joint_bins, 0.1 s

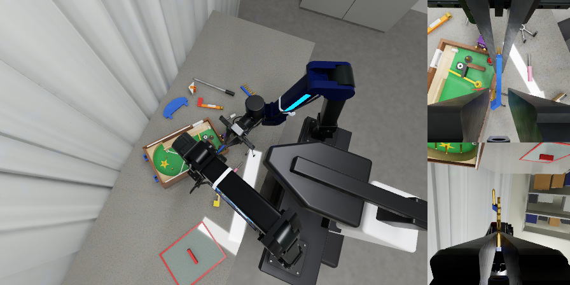R joints 16 108 34 65 -51 -14, 346 -2 227, 37 93 -7, -93 36 -7, 6. L joints -22 118 105 -72 23 -90, 360 32 234, -10 -39 -92, -93 36 -5, 22. Camera 303 190 962, 11 -26 -96, -92 -39 0

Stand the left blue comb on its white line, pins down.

128 128 128 128 128 128 0 128 128 126 130 128 127 64
